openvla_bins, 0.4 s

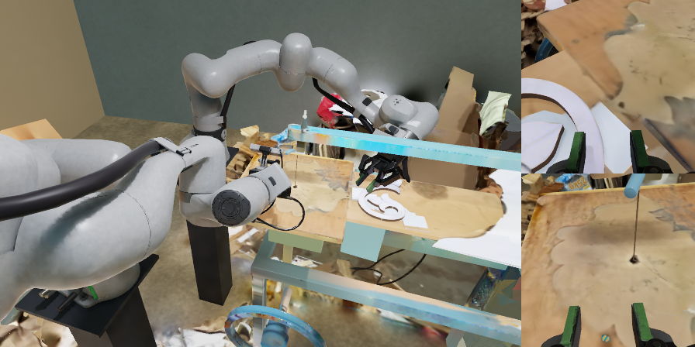R 30 29 941, 25 -10 96, 96 17 -23, 38. L 330 36 1064, -68 72 -14, -61 -46 65, 33. Camera 652, 0 -83 -56

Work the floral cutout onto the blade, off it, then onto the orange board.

128 128 128 128 128 128 114 128 129 128 128 129 128 97
